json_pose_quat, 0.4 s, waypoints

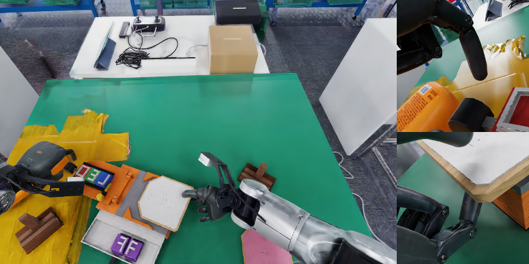R 399 5 70, -9 98 -16, 11 -15 -98, 21, tips 71 131 58, 54 127 142, 33 95 74, 11 104 76, -11 113 68. L 491 369 97, 30 -4 -95, -78 56 -27, 47, tips 52 -122 99, 2 -144 152, -10 -96 73, -31 -98 75, -50 -97 68. Camera 153 -23 734, 59 -2 -81, -2 -100 1
{"right": {"position": [0.399, 0.005, 0.070], "rotation": [0.649, -0.758, -0.071, -0.001], "gripper": 0.021, "thumb": [0.071, 0.131, 0.058], "index": [0.054, 0.127, 0.142], "middle": [0.033, 0.095, 0.074], "ring": [0.011, 0.104, 0.076], "little": [-0.011, 0.113, 0.068]}, "left": {"position": [0.491, 0.369, 0.097], "rotation": [0.122, -0.459, 0.875, -0.089], "gripper": 0.047, "thumb": [0.052, -0.122, 0.099], "index": [0.002, -0.144, 0.152], "middle": [-0.010, -0.096, 0.073], "ring": [-0.031, -0.098, 0.075], "little": [-0.050, -0.097, 0.068]}}

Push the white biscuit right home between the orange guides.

{"right": {"position": [0.400, 0.003, 0.070], "rotation": [0.648, -0.759, -0.071, -0.002], "gripper": 0.020}, "left": {"gripper": 0.052, "thumb": [0.052, -0.122, 0.098]}}
